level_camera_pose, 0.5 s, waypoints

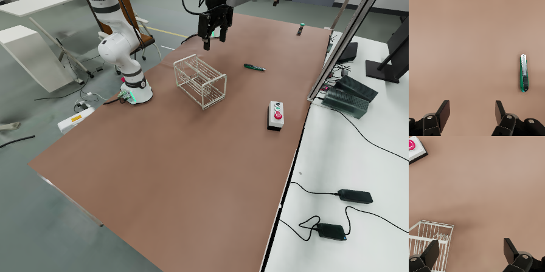R 31 286 601, -5 100 -4, -63 -6 -77, 88. L 483 393 1410, 5 100 -5, -48 -2 -88, 66. Camera 757, -1 80 59, 100 1 0
R508571400495600496437494423088 L621598603505600495452498412066

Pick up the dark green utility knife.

L597636579513599493456500410066
